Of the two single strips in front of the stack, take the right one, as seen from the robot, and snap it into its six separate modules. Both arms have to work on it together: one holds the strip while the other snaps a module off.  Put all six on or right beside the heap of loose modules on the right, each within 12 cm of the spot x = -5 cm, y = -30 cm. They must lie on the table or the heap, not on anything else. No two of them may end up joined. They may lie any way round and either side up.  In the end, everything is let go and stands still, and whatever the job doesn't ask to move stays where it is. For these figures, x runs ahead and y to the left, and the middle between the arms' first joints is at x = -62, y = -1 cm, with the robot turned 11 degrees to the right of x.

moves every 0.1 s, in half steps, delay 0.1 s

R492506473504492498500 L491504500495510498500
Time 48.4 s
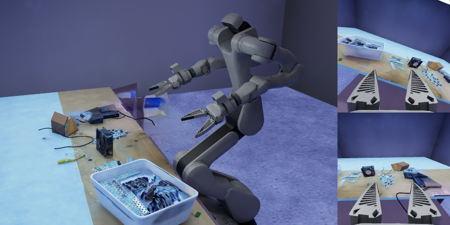C520 R478655761412536469467502594119e638612795 L526659638414540468455470584119e671612709

R487512447506484495500 L482508499490520498500
R476514414510474493489 L473510504489526496491e516534409
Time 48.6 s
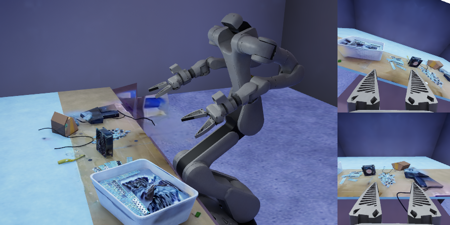C520 R478657758414538467464501593119e636615797 L525659637413540471458473587119e672613706

R470514395515468493490 L471510504489526496492e515530398
R466512388515466495488 L472512506488528497492
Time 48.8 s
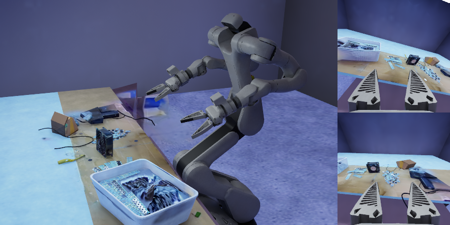C520 R476660750419543460456499590111e628625800 L523660637412540477466477591112e673616698

R463510390514466496494 L474512505489526496500
R462512392515466493489 L475512503489526496492
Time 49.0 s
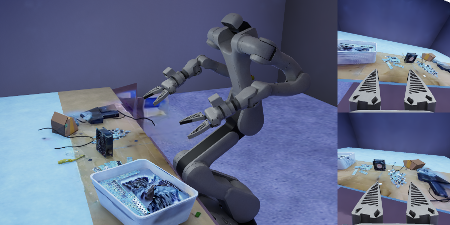C520 R474662738425548453445496584103e614638802 L520662637410541483474481595107e673619690

R462516392515466493493 L473510504489526496495
R462514392515468495490 L473510504489526496493
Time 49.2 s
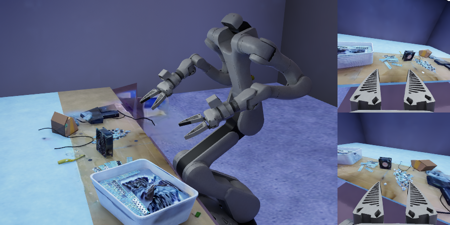C520 R471665727433553447435494576096e596647803 L518663637410542490482485597102e672621683

R461518397515468495494 L473510504489526496500
R460518399515468495490 L476510500488526497493
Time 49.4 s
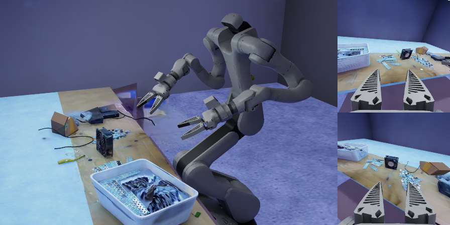C520 R469667716441557442427493568090e578652802 L516664638410543496491489599097e671623675

R461522401516468493493 L476510500488526497500
R456524408521470493489e265440524 L475508498487526495493
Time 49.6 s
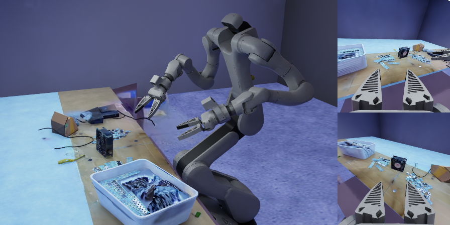C520 R467670705450559437419493558083e562652803 L514665638410544503500492600093e669624668

R454532400524468491493e272426497 L474508496487526495495
R439532396523466494490e285412473 L476510496487526495493
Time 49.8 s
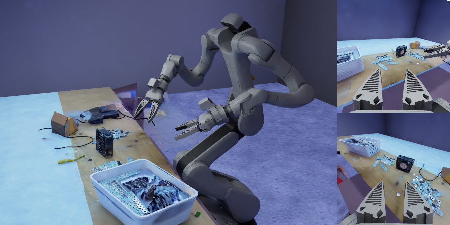C520 R468675695460565436413494549076e545649804 L511666638412546509509496600088e667624660

R422518402519468498494e317406456 L476510496488524497500
R424508407515472500489 L474506496486524498493
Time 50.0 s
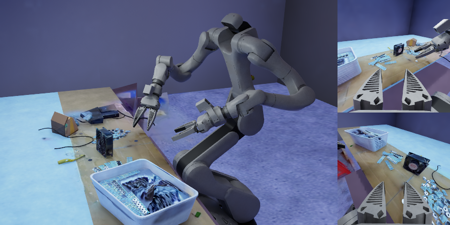C520 R466681684472572437407494536069e526641801 L509668638414548515517500599083e664624653

R441510404513472499493 L474508496486526498495
R453514396511470495490 L475508498488526497493
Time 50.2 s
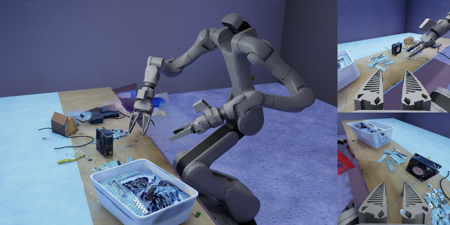C520 R462685676480576439403495525062e513633795 L507669638416550520525504597078e661623647

R454518396511470495494 L477508497488526497500
R461520406510472498491 L475508498487526495493
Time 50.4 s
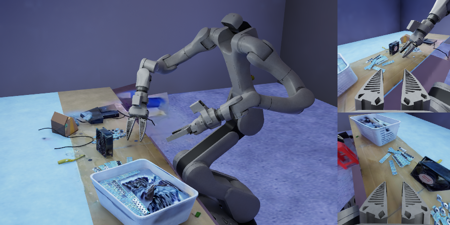C520 R459690667490580441401497514056e505627786 L505670638418552526534507594074e657622640

R471522412507474497494 L474510496487526495495
R482522431505480498493 L474508496486526498493
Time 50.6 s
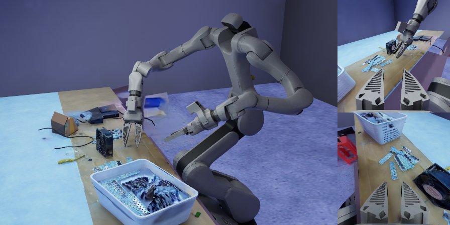C520 R457694659497583444400499504050e501621775 L503671639422554531543510590069e653620634

R488520444504484498500 L476506496486526498500
R497516464504488498500 L478504495488522499495
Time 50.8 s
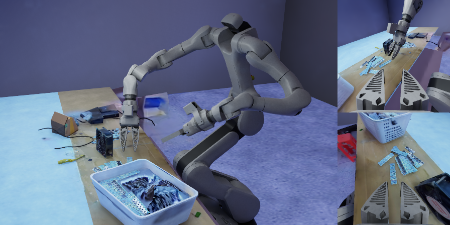C520 R455698653502584446400500497045e500617766 L501673639426557535551513585064e648618629

R498508477502492499500 L481502493490516498500
R499500487 L489500496495508498500
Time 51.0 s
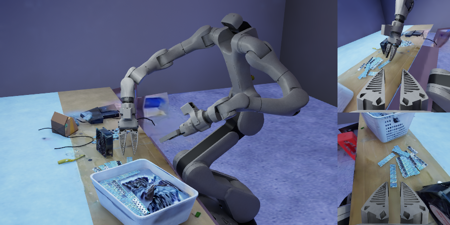C520 R455699650505585447400501494045e501615761 L499673638429559539557515581061e644616625

R499500494 L495498498
hold
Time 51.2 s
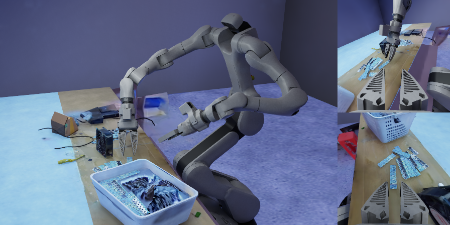C520 R455699649505585447400502493045e501615759 L498673638430559539558516580060e642616623

hold
hold
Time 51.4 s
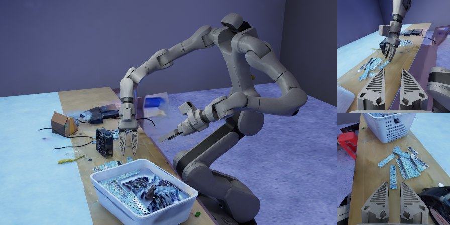C520 R455700649505585447400501493045e501615759 L498673638430560539558516580060e642615623

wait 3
R503506501500498500500
R505510502500496500500
R505512502
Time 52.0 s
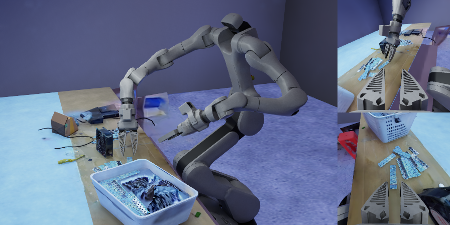C520 R455700649505585447400501491045e501615759 L498673638430560539558516579060e642615623

R505512502500496500500
R505514502
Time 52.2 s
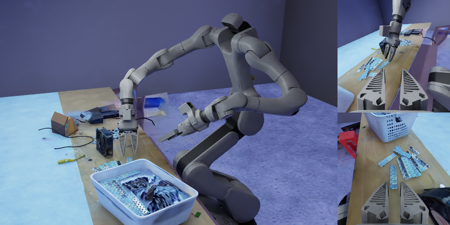C520 R455701649506584447400501490045e501615759 L498673638430560539558516579060e642615623

R504514500
R504514500
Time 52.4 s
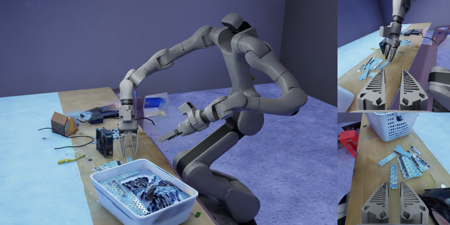C520 R456702649506584447401501489045e501615759 L498673638430560539558516579060e642615623

R504512500
R503508501500500500489
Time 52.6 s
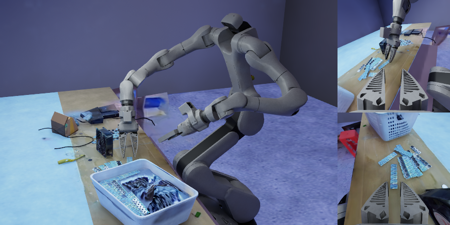C520 R456703649506584447401501489045e502616758 L498673638430560539558516579060e642615623

R503504501500500500489
R503504501500500500495
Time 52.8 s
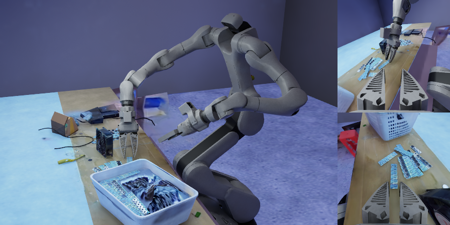C520 R456703649506584447401501489036e502616758 L498673638430560539558516579060e642615623

hold
hold
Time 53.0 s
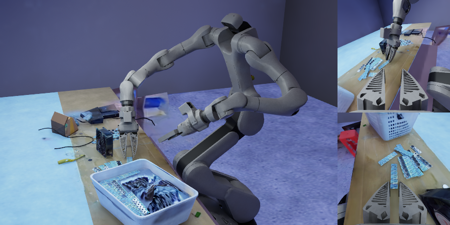C520 R456703649507584447401501489033e502616758 L498673638430560539558516579060e642615623

hold
R500500500500500500467
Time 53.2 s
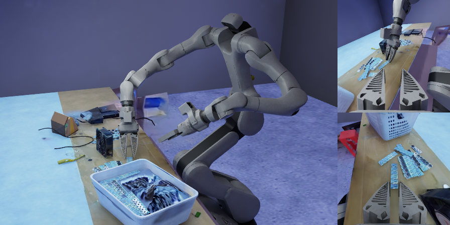C520 R456703649507584447401501489033e502616759 L498673638430560539558516579060e642615623

R500500500500500500467
R500500500500500500476
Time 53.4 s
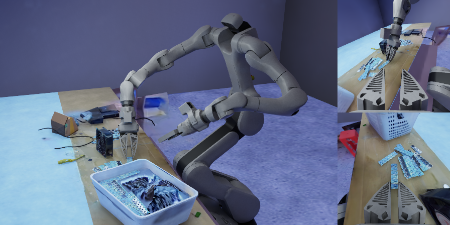C520 R456703649506584447401501489025e502616759 L498673638430560539558516579060e642615623

R500500500500500500476
R500500500500500500476
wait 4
R500490504 L490502507498504501500
R498478510496500502490 L478502514496508500500
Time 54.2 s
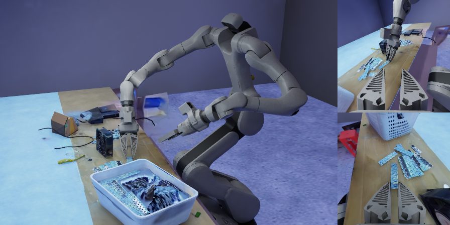C520 R456703649507584447401501489025e502616759 L498673639430560540559516579060e641615623

R492470536492500506490 L457502526492516497500
R493468561489500505490 L439502535489522496500
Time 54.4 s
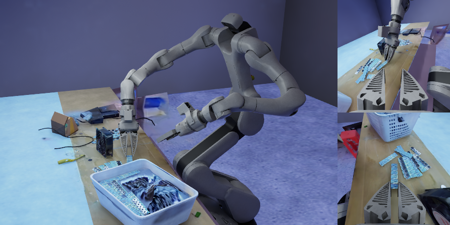C520 R456700650505583445401498488025e501616763 L495675642433561542563517576060e637615620

R490480593489500505490 L423500538486526498500
R485486606488502508490 L411496541482530499500
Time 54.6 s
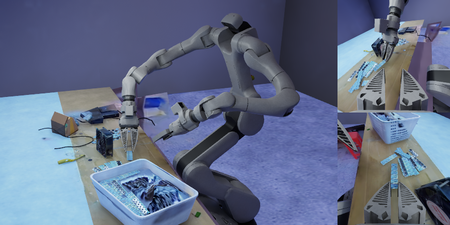C520 R455697656504581442401496488025e499618774 L490677648438564546570517570060e628614616

R486492610486500508490 L403490542482532499500
R489496611484500509490 L396482541481530502500
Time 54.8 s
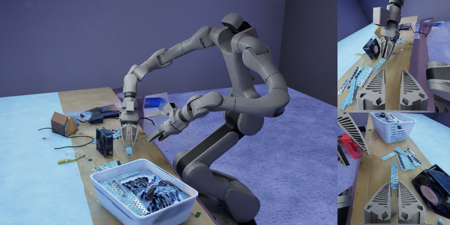C520 R454695666501578438401492488025e500619788 L484681654446568550578518560060e615613612

R486498610484500509490 L396480547484530503495
R489502611485500507490e552508613 L400482559486530502495
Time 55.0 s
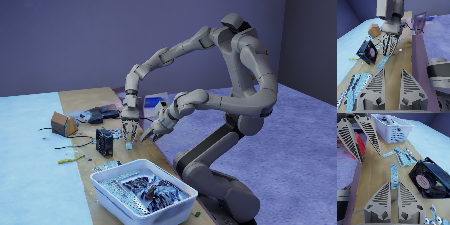C520 R453694676499575433402487488025e503620801 L476683659453572551585520549059e601613611

R489504606485500507490e556504598 L405488566486530502500
R497514605487498506490 L411494574487532501500e361472524
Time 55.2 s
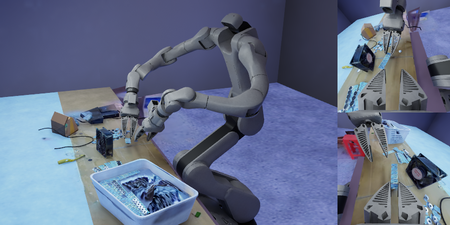C520 R450693686496570429402483489025e508620811 L468684665460576551590521539055e588613612

R498512587492498506490 L425502572489530501500e376464526
R493504571492500506490 L433496559490526502500
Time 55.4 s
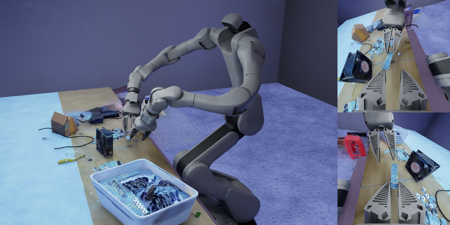C520 R450694695495567426403480488025e513620819 L462687673467579552594521527055e575612615

R497502550493500503490 L452500553492520502500
R497502537 L469504552494516501500
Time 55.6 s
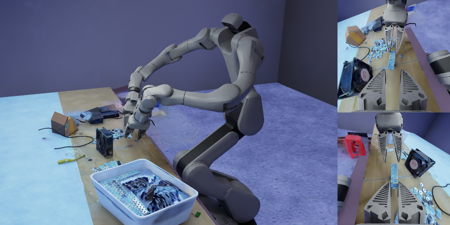C520 R450694701494565424403478488025e516619824 L456688678472581552596522518055e565609618

R495500518 L481504535496510500500e458470513
R496498506 L488500523498506501500e470466503
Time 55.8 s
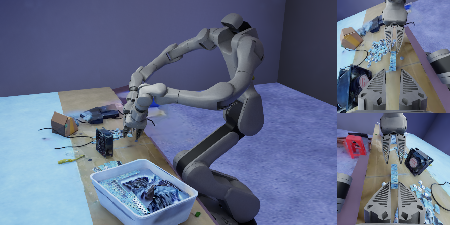C520 R450694704494564424403478489025e517618826 L455690683475582552597522513055e560608621

L485488500
L490490498
